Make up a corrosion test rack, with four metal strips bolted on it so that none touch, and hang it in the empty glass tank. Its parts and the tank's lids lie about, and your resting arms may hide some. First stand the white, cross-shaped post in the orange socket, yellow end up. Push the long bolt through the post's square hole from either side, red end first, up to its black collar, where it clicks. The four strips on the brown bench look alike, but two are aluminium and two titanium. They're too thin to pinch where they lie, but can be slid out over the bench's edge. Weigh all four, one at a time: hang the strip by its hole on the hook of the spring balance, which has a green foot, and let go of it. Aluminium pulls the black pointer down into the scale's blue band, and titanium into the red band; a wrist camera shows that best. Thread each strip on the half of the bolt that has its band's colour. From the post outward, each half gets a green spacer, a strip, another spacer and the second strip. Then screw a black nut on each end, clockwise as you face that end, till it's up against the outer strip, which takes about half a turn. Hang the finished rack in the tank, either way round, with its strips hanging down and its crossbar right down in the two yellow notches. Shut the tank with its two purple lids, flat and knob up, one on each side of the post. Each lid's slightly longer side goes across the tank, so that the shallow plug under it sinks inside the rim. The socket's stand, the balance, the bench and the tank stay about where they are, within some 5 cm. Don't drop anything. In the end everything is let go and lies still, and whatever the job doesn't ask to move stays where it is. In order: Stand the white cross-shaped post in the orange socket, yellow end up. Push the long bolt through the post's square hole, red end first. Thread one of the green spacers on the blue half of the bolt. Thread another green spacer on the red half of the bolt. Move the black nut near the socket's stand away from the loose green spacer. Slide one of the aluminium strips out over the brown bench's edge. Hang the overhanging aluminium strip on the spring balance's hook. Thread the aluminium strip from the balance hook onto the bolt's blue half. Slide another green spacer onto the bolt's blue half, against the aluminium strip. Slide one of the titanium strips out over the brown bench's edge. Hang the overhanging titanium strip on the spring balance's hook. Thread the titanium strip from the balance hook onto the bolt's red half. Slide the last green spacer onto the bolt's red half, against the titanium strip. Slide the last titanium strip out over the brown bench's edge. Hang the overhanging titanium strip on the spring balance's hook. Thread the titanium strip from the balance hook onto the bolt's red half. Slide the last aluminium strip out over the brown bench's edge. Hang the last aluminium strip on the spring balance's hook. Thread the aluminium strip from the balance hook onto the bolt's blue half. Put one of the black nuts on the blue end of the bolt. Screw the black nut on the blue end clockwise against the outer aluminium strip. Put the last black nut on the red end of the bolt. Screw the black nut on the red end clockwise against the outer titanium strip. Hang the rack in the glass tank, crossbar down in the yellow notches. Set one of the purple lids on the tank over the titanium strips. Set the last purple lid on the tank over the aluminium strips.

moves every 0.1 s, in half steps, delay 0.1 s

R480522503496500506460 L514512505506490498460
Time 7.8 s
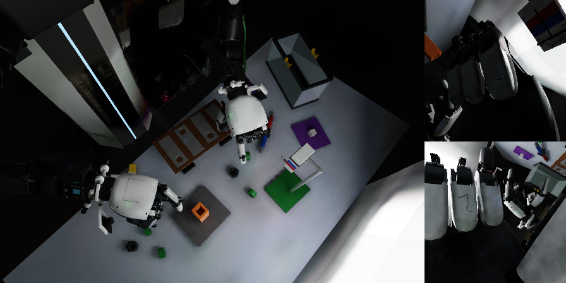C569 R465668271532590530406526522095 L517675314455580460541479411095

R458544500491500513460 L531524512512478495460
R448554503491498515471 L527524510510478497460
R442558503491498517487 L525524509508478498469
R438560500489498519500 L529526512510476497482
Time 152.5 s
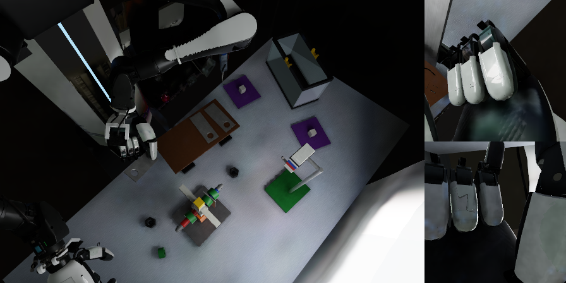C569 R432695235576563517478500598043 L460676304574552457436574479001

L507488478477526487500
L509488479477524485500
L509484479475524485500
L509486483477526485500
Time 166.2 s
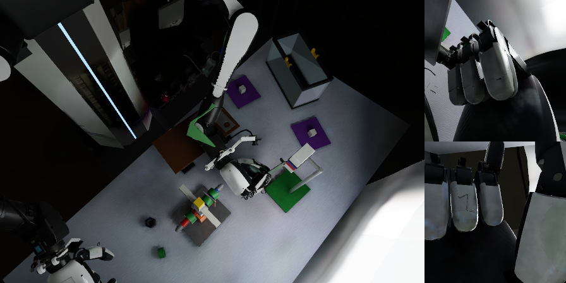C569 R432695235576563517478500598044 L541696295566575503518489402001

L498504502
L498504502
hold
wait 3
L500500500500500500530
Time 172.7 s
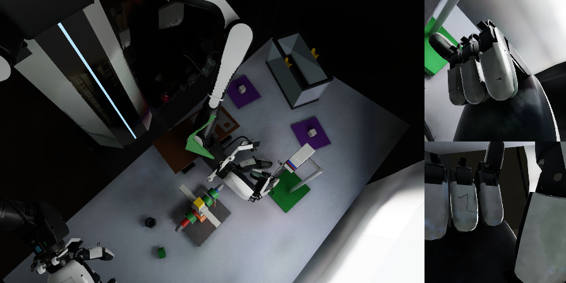C569 R432695235576563517478500598044 L546694296572565523531500405030

L512504505502500500468
L504502502500500500482
hold
hold
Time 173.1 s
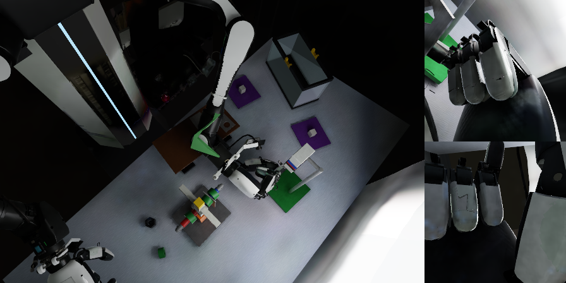C569 R432695235576563517478500598044 L548694298572565524531500405001

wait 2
L500482500
L500462500
L500450500
L502442498
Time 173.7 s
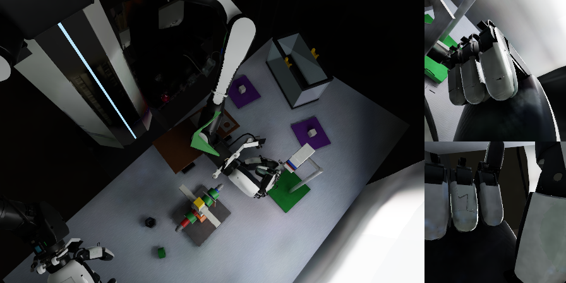C569 R432695235576563517478500598044 L548692298572565525531502405001

L502452500
L502464502
L493480512
L487488519
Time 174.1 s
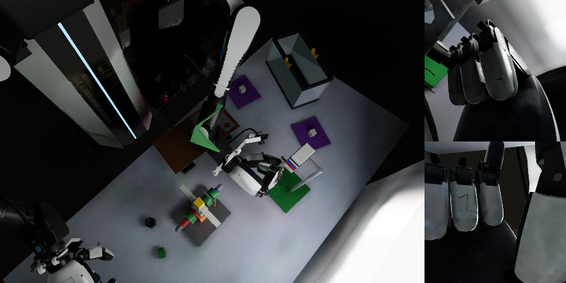C569 R432695235576563517478500598044 L548684298572565524531501405001

L485494519
L491496511
L495496510
L493496512
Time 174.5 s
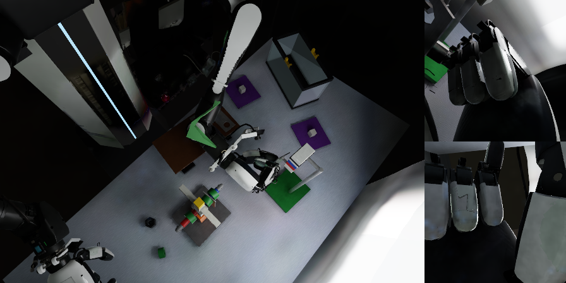C569 R432695235576563517478500598044 L546683300572565524531501405001

L491496515
L491498515
L491496513
L494496508
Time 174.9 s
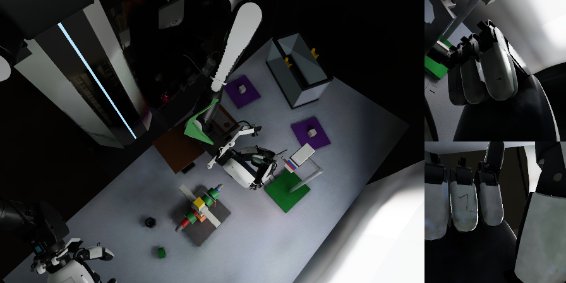C569 R432695235576563517478500598044 L544683303572565524531501405001

L498496504
L500496502
L500496502
L500496502
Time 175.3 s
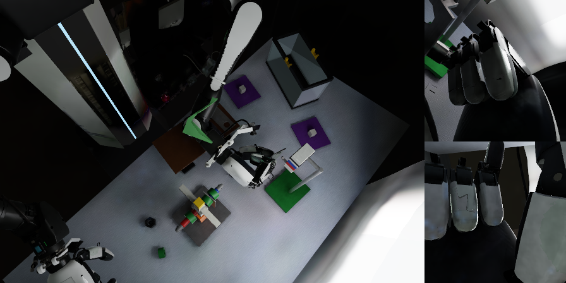C569 R432695235576563517478500598044 L543683303572565524531501405001

hold
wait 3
L492488496488494509500
L484478495477486515500
L475466489469484520500
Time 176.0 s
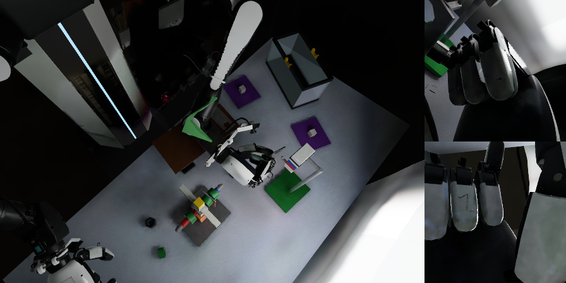C569 R432695235576563517478500598044 L542682304569569523534498406001

L471460482467486520500
L462452472467490520500
L456444464467492518500
L441432449471502512500
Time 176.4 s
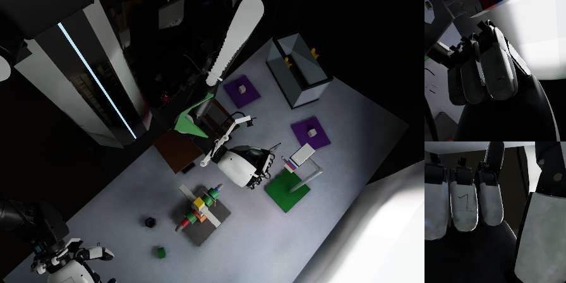C569 R432695235576563517478500598044 L537675300557582512544482412001

L428428438476510507500
L418430427484520503500
L413430423488524497500
L416434425495528490500
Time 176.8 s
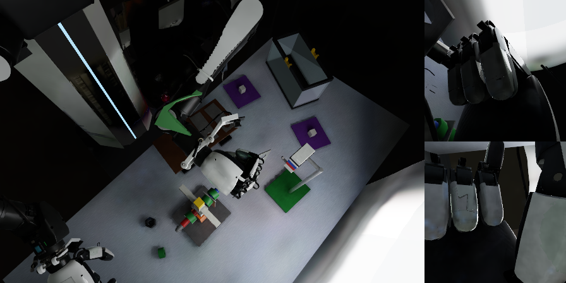C569 R432695235576563517478500598044 L525661289555584497540471413001

L416436425501532484500
L424450432505530480500
L432460440509528479500
L452478459507520486500
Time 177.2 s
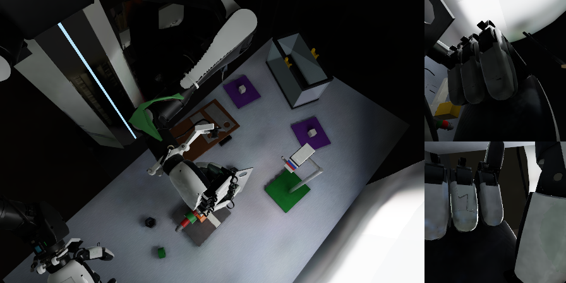C569 R432695235576563517478500598044 L512649277564576488519470406001

L454478461505520486500
L451474457509522477500
L464480466505516486500
L452486463503520488500
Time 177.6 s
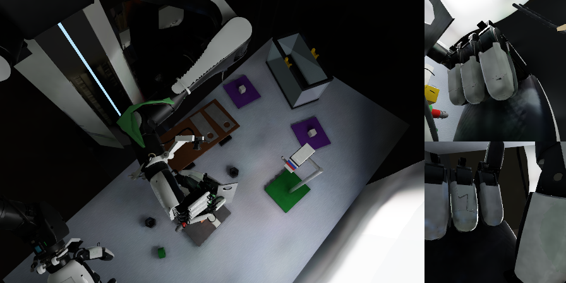C569 R432695235576563517478500598044 L502645269572568483501475403001

L445486457507524480500
L456490464505518486500
L446508465504522494500
L440516463506526492500
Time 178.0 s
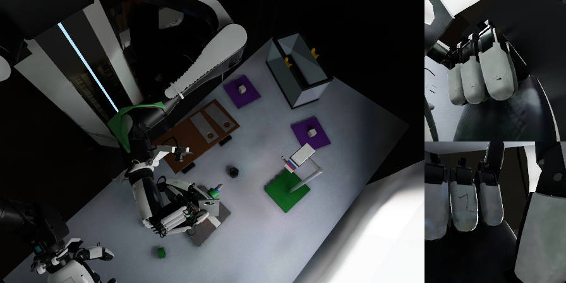C569 R432695235576563517478500598044 L495642264575561476487478403001

L442518465506526492500
L440532469504526500500
L440538471502526504500
L442546471504526506500
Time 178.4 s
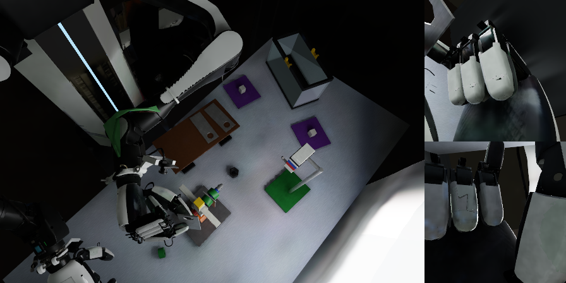C569 R432695235576563517478500598044 L485646258572559465471481406001

L444552475507526510500
L447554479507526512500
L453552483505524510500
L459558486509524510500
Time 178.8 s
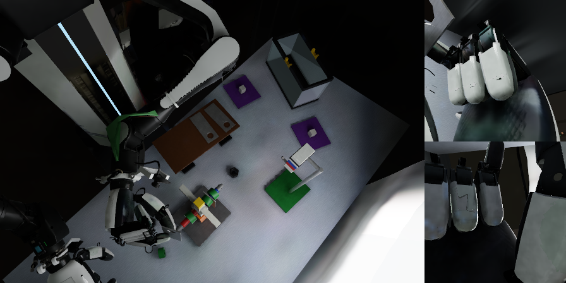C569 R432695235576563517478500598044 L475656253561566455456481412001

L463564488513524511500
L469560490511522509500
L486556495510520503500
L500552500512516499500
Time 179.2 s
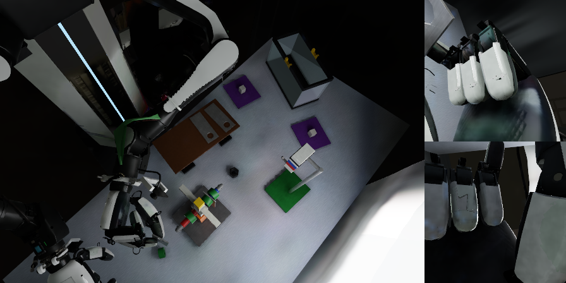C569 R432695235576563517478500598044 L466669251546574450442482420001

L508546504512512499500
L510538503508510500500
L508524502506508498500
L512516503504504498500
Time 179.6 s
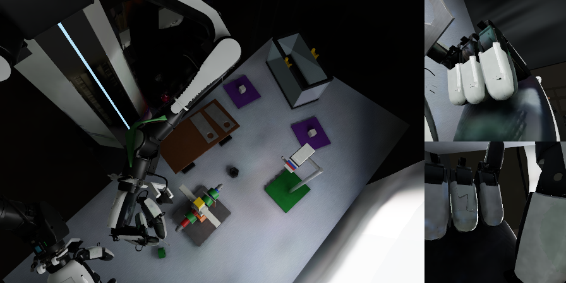C569 R432695235576563517478500598044 L467676252543577452436487424001

L514510507
L515506509502502498500
L515508509
L513508509
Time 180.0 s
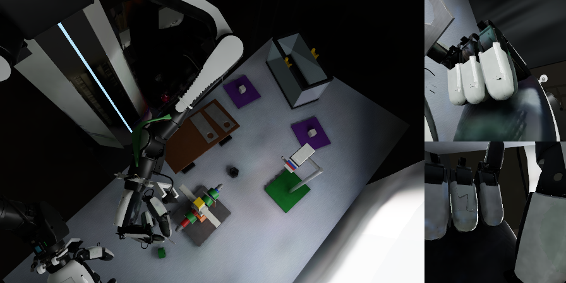C569 R432695235576563517478500598044 L470678253543577452436489424001

L511506509502502498500
L508506508
L504502504
hold
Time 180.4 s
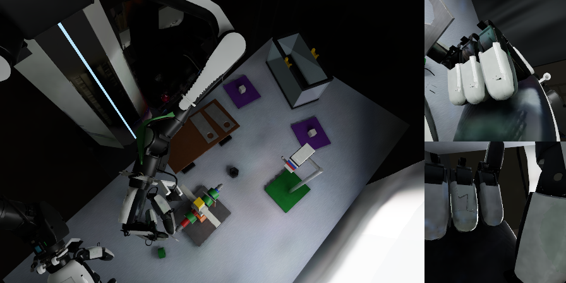C569 R432695235576563517478500598044 L472679255544577453435490424001

hold
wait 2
L502500502
L506498506498498498500
L510498507
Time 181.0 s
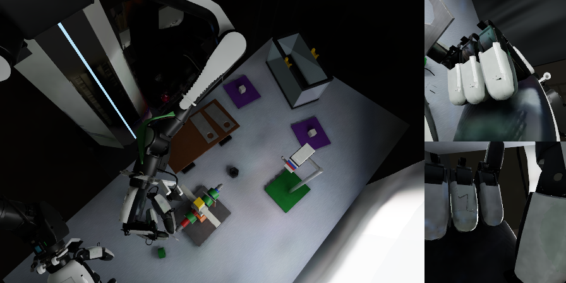C569 R432695235576563517478500598044 L472679255543577452435490425001

L513500511
L515500511
L515500509
L515500509
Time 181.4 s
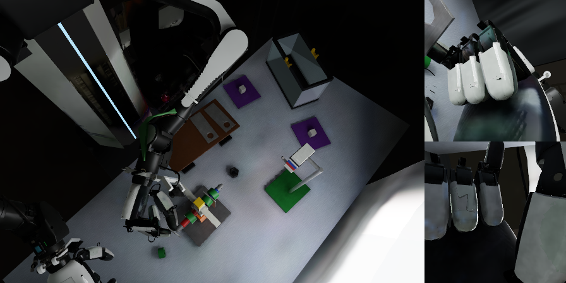C569 R432695235576563517478500598044 L474679257544576452435490424001

L513500509
L513500511
L513502511
L513502511
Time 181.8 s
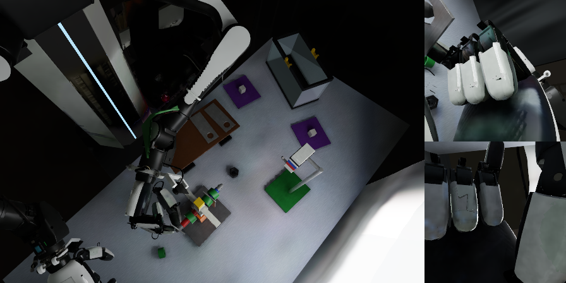C569 R432695235576563517478500598044 L476679259544576452435490424001

L513500509
L515500509
L515500511
L515502511
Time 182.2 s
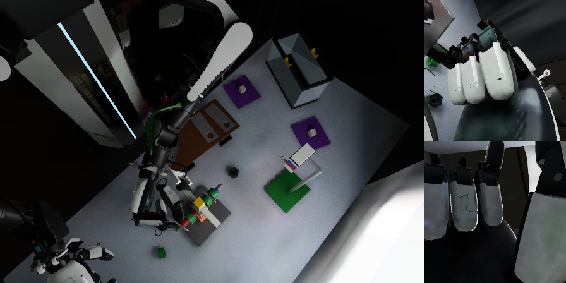C569 R432695235576563517478500598044 L478679260544576452435490424001

L515502511
L510500507
L506500504
hold
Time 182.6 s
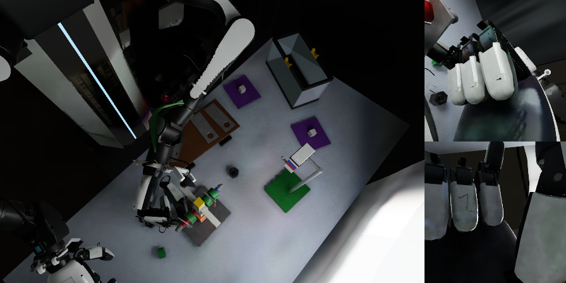C569 R432695235576563517478500598044 L480679262545576452436490424001

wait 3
R521514515 L500500502500500500516
R542528532 L500500500500500500516
R563538546504498496500 L500500500500500500512
R550530541506496494500 L500500500500500500509
